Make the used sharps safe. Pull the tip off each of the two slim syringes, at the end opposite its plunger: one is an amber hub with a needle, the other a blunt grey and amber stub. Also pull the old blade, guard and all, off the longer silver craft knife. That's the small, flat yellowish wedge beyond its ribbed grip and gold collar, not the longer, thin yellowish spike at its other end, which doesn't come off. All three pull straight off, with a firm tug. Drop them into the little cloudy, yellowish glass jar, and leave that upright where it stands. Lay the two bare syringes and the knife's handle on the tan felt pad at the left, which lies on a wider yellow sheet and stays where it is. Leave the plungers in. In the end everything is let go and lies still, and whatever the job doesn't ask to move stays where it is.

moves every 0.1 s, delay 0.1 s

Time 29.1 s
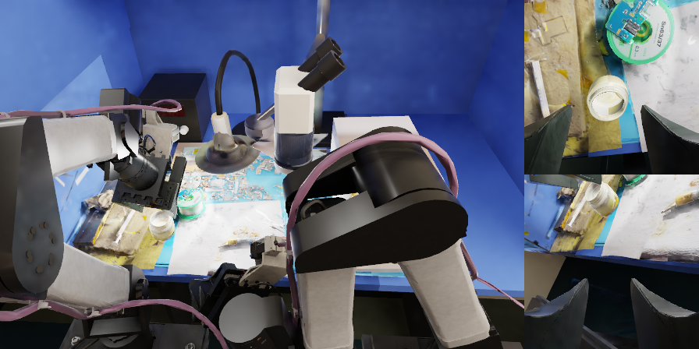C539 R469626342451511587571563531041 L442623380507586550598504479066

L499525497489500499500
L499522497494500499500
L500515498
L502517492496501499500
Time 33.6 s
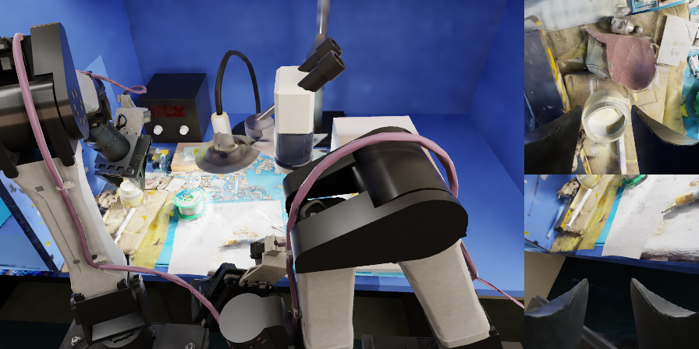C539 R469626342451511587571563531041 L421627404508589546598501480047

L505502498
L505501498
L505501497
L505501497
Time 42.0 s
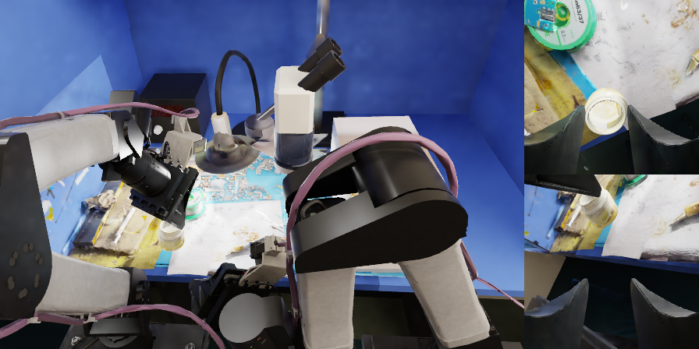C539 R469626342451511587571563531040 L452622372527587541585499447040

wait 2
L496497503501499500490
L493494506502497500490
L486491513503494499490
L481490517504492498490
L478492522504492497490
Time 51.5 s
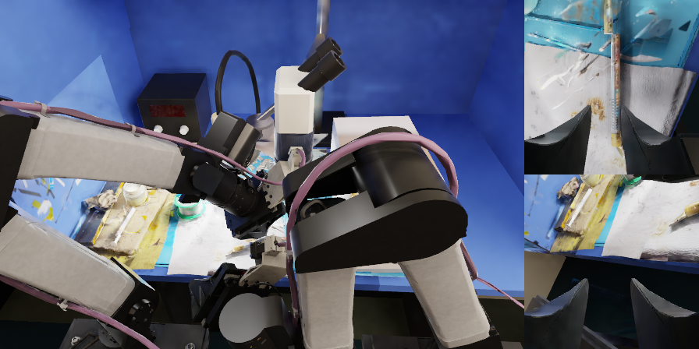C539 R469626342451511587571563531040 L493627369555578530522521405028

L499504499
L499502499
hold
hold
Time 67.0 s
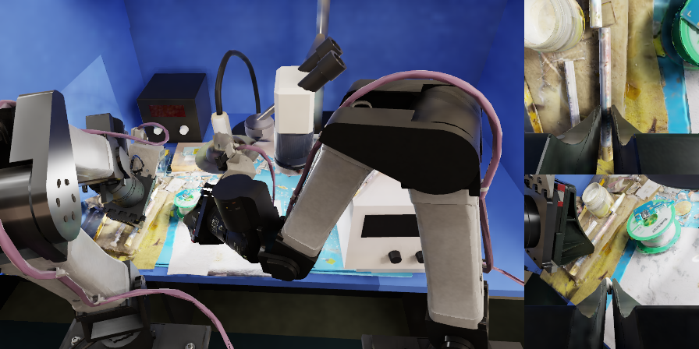C539 R458618373436521574571554546005 L429633381496584554597516482009

L500504495
L500504495498500499514
L500504495498500499511
L501504496499500499508
L502504496
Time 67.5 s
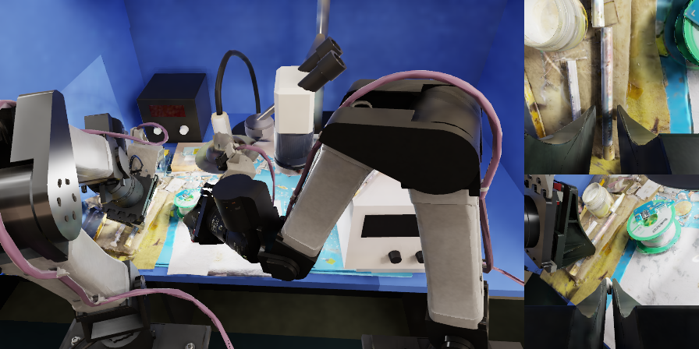C539 R458618373436521574571554546005 L429633381495584554597517482020

L502504496
L502504496
L502495496503501500500
L502485497507500501500
R493500503501499496496 L498471488515503499500
R487499506502498492496 L493459482522505496500
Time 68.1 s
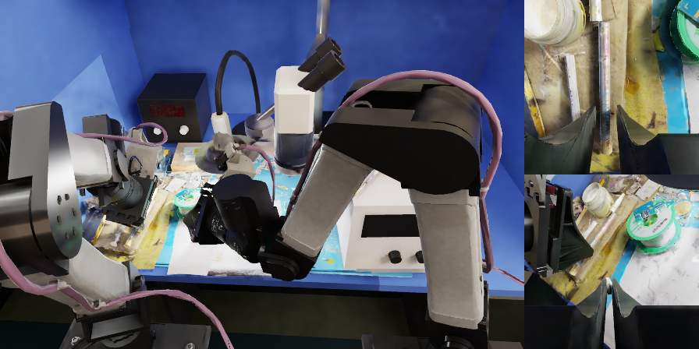C539 R457618373436522574571553546005 L429631379496582557597517483019

R471494515504495485496 L489466468524508493500
R459491522506492480496 L490476462524512491500
R452487533506489477496 L499485470520514491509
R451488538505488476496 L506483487521517494509
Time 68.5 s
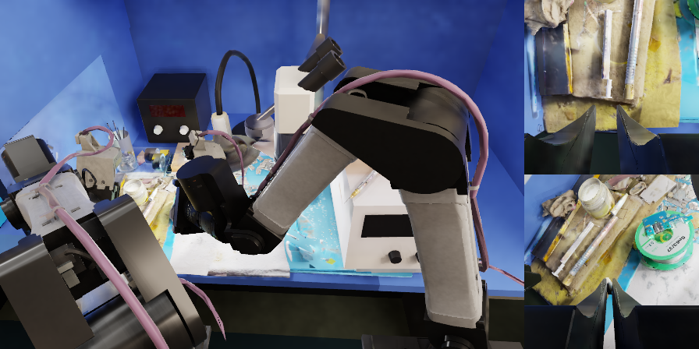C539 R448619379439535571579539548005 L421622365498570572599510493021

R453488544503486477496 L509482502518516500505
R455489546500484478496 L506484509514513503500
R456487542499482483496 L504487509509510504500
R456485537498480487496 L502490506506506502500
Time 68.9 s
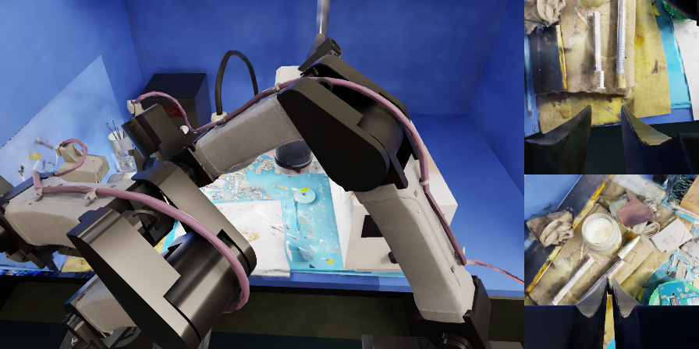C539 R433617394445555563581517556005 L423620363508559580598507484028

R463495523498482492496 L501492504504503501500
R471505512499484496496 L500493504503502501500
R483512501499488497496 L500494503
R491513497499492497496 L499495502
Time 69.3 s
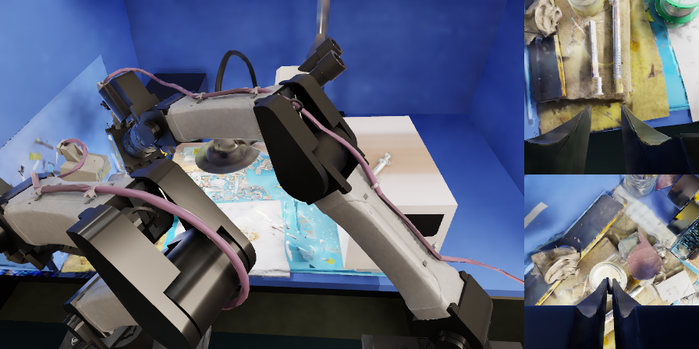C539 R423616404442563553574512567005 L423619363511557582598508481028

R495507497500495499496 L498495502
R496501498501496500496 L498495501
R497500499 L499497501
R497500500
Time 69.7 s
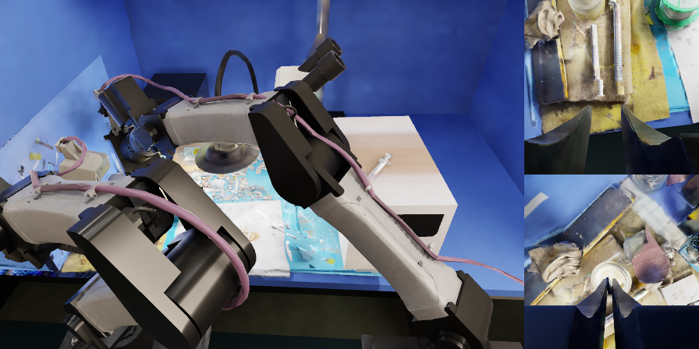C539 R422619403441564549571512569005 L423618364511556582598509481028

R497500500
R498500500
R498500500
hold
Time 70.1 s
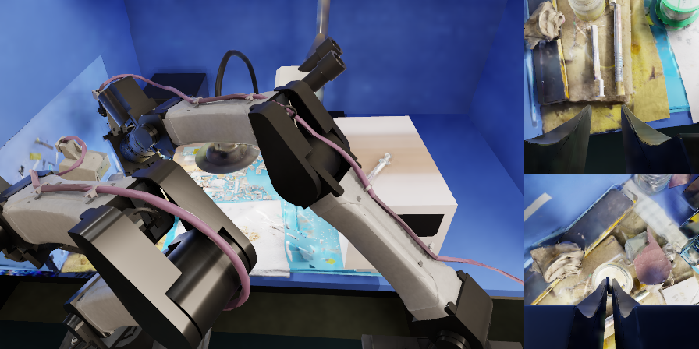C539 R421619403440564549570511570005 L423618364511556582598509481028

hold
hold
R500501500500500500514
R500501500499501500509
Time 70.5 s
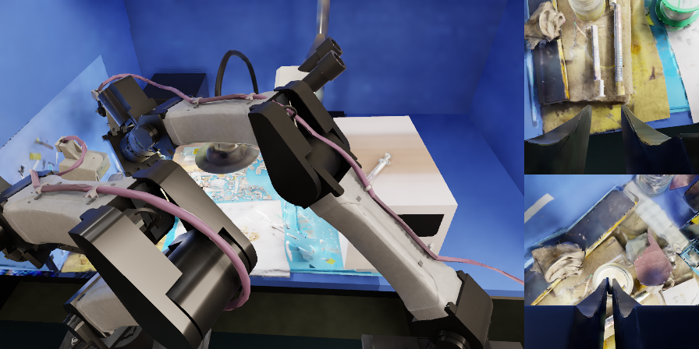C539 R421619403440564549569511571006 L423618364511556582598510481028

R500502500499501500506
hold
hold
hold
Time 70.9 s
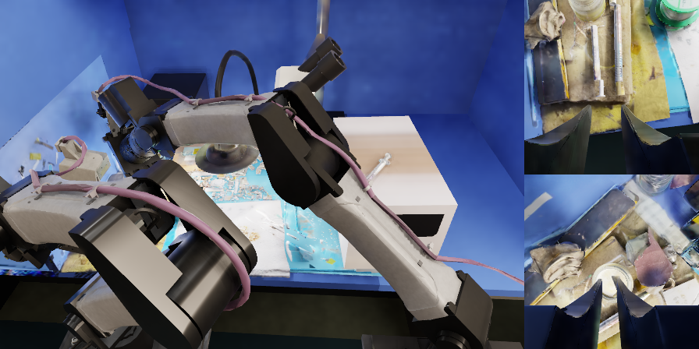C539 R421619403440564548569511571014 L423618364511556582598509481028

hold
R500494500
R501489500501500501500
R500482500502500503500
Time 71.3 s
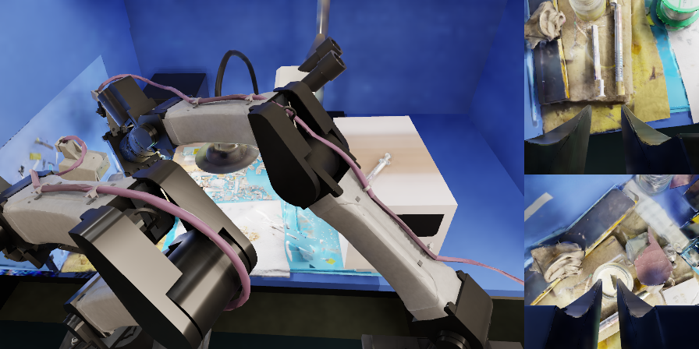C539 R421619403440564548570511571014 L423618364510556582598509481028

R500476500502500503500
R503468498503501504500
R506458497503501506500
R521446485505504509500
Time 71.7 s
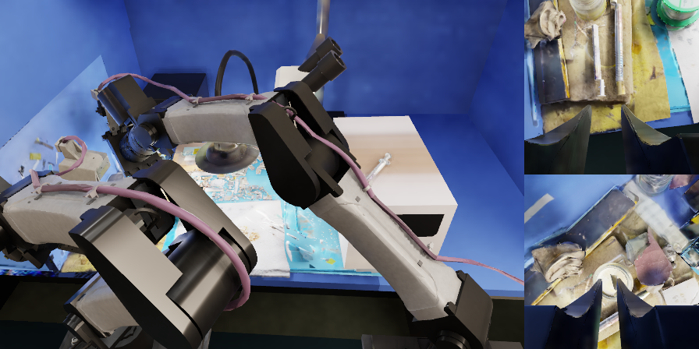C539 R421618403440564548570511571014 L423618364510556582598510481028

R535437474506506513500
R547446459507509515500
R551461451507511516500
R549491441506513515500
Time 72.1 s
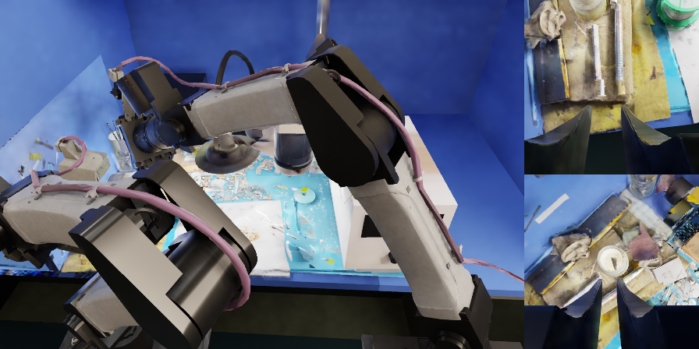C539 R432604396435551556571517568014 L423618364510556582598510481028

R544513435505514515500
R545524436503517515527 L511501502495502499500
R549525440502520516527 L523502504490504499500
R555517447502522518516 L541496505485505500500
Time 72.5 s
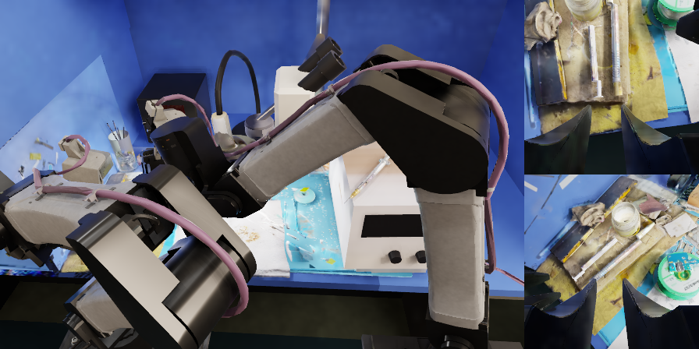C539 R444608375432533566574527562032 L425618364513558581597510478028

R561513452501524519500 L551491503482502500500
R567509460500525520500 L553481498485496500500
R571508465499526520500 L548475495490489499500
R563504476498523517500 L541467493497486497500
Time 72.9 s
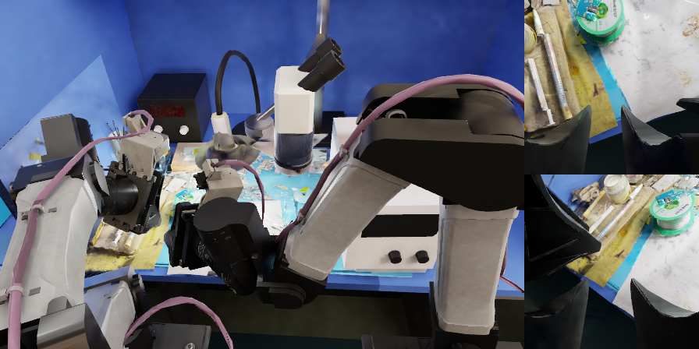C539 R459613356439518577576542550040 L447612366526567569590509457028

R553501485498521514500 L537462493501484495500
R536495495499515510500 L534457491504486492500
R524494499500510506500 L533454491506488490500
R517494501500506504500 L532453491507491489500
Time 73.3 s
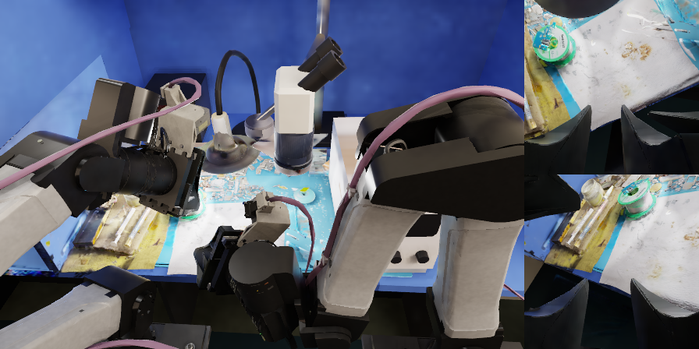C539 R471615351450512586577552537040 L466598362534564569588504453028

R513494499500504503500 L534453491506494490500
R511495498500503502500 L536455491505498494500
R510495497 L539456492504501497500
R508497498 L543460491504503502500
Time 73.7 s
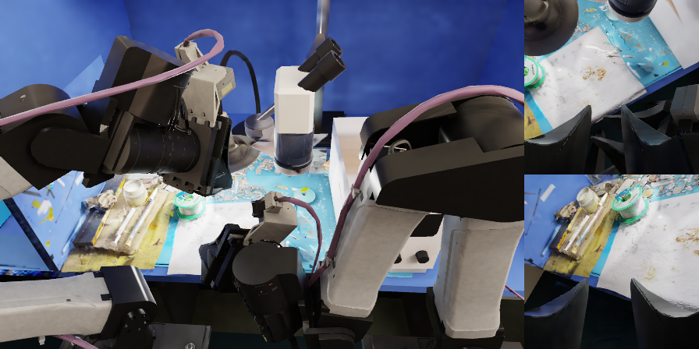C539 R473614351453511588577554534040 L482581355546556569584497446028

R505500499 L546464490505506506500
R502500499 L552472490504508511500
L556477490503509514500
L561489494499509519500
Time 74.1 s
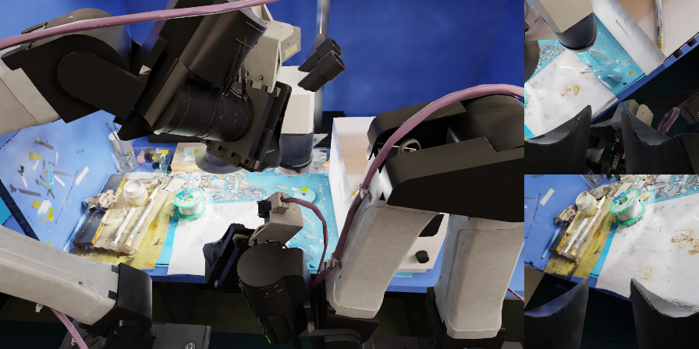C539 R475613351454510588577554533040 L500568350552558563576503435028

L563498497496508522500
L560515508487504523500
L556527514480501524500
L542536525475495520500
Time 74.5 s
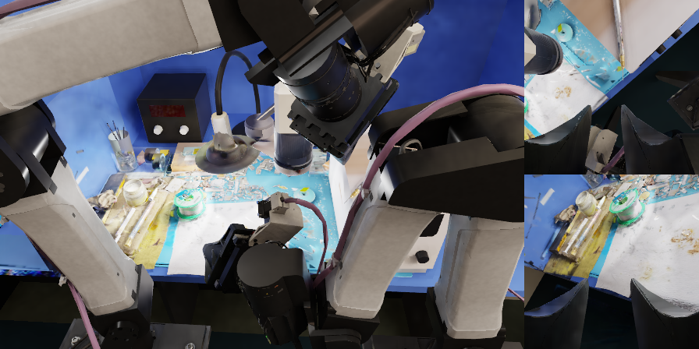C539 R475613351454510588577554533040 L522569350537576554569516430028

L532543532472490516500
L518538526477490511500
L514531518484492506500
L507518506491496503500
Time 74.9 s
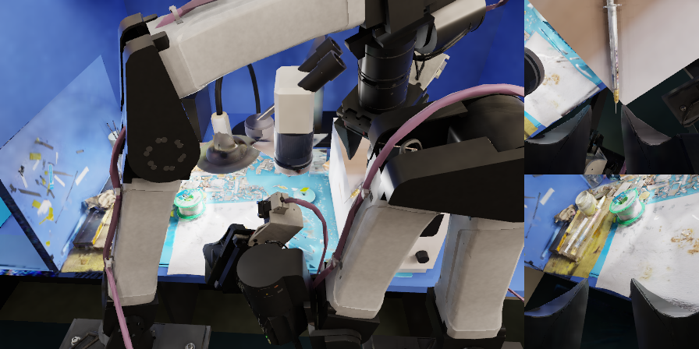C539 R475614351454510588577554533040 L531581360516593535574512434028

L503509501495498501500
L499505501497499502500
L498505502
L497506503499499503500
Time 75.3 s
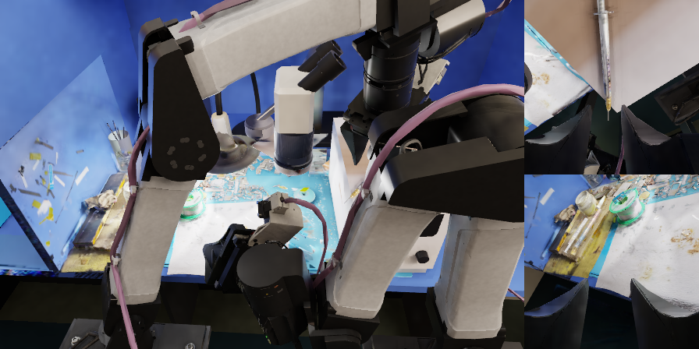C539 R475614351454510588577554533040 L533583360516594530575508434028

L497508503499499503500
L497507503499499503500
L497506502
L498504501
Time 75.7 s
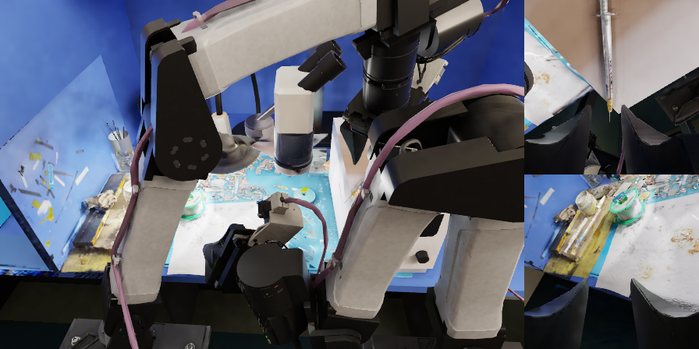C539 R475614351454510588577554533040 L533584361515595529575509435028

L499502500
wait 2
L502502502
L504504505501499500500
L509508510501498500500
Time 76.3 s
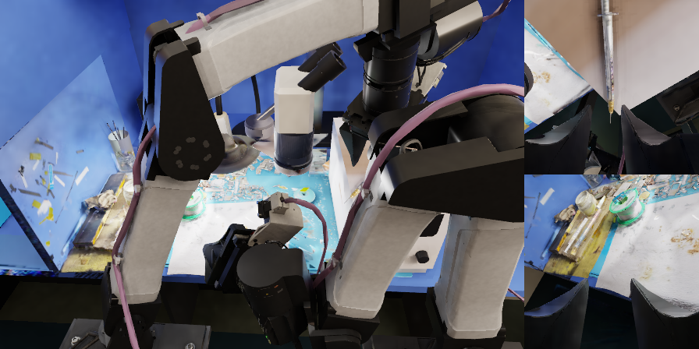C539 R475614351454510588577554533040 L533585361513595529575509435028

L512509514
L513512515501497500500
L511512512501498500500
L508509508501498500500
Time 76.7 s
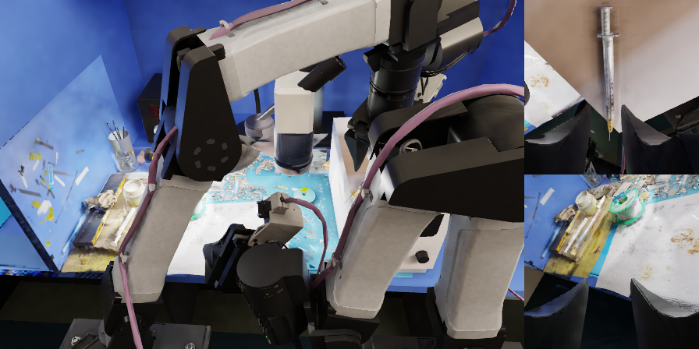C539 R475614351454510588577554533040 L535590364509596527576511436028

L506506505501499500500
L504503504
L504502504
L504500504
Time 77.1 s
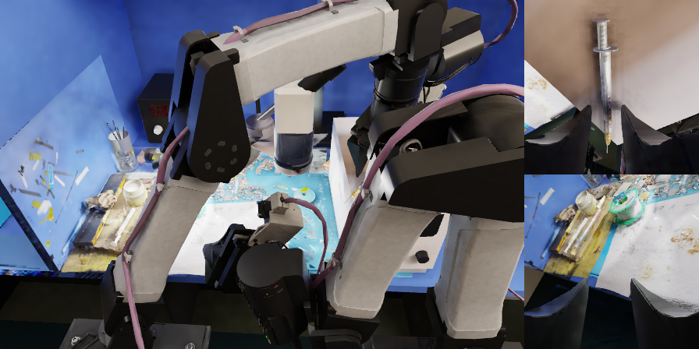C539 R475614351454510588577554533040 L536593365508596527576512436028

L502500503
L501500503
L501500503
L501500503
L501500502
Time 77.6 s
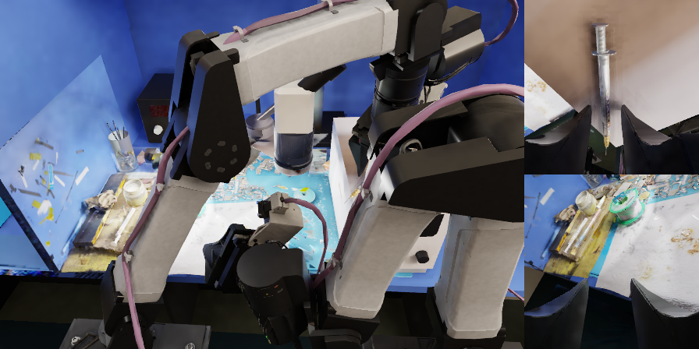C539 R475614351454510588577554533040 L537593365509596527576511436028

hold
hold
hold
L500502501
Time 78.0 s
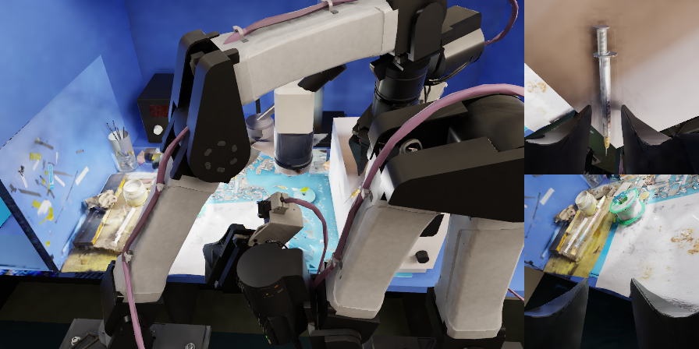C539 R475614351454510588577554533040 L537593366509596528577511437028

L500504500
L499504499
L498502499
L497502499
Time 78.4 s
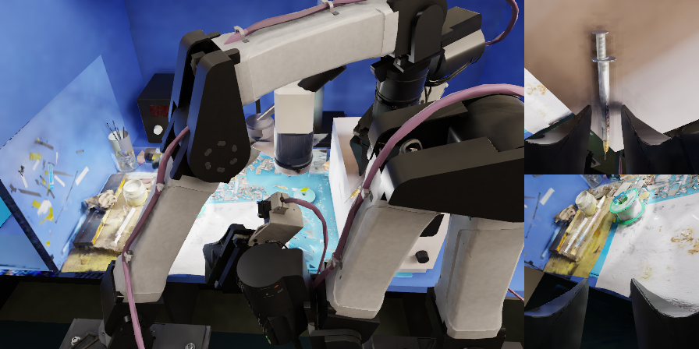C539 R475614351454510588577554533040 L538593366509595528577511437028

L497502499
L497502499
L497502499
L497502499
L497502499
L497502499499500501472
L497502499499500501472
L497501499500500502489
L497501498500500501494
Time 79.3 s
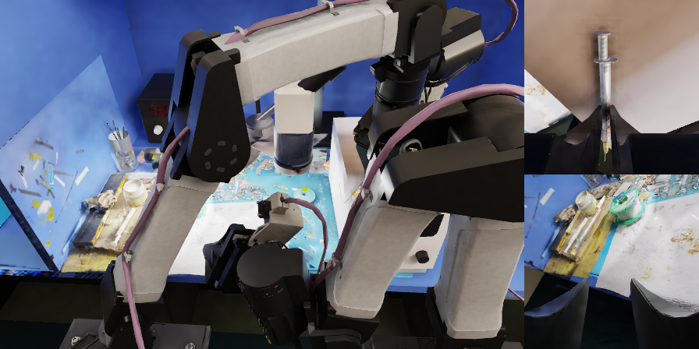C539 R475614351454510588577554533040 L538594366509595528577511437007

L498501498499500501494
L498501498499500501494
L495492493501501500494
L492484489502502499494
L486466480508505495494
L482448472514507490493
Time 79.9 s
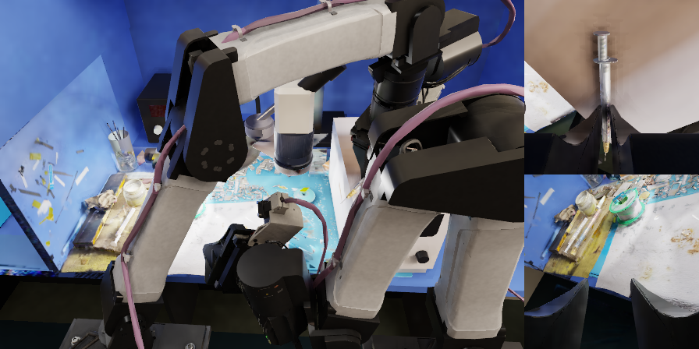C539 R475614351454510588577554533040 L535594366507595529577513437007

L476432469522508483493
L469426472526507478493
L454435484525501478493
L446446493523497478493
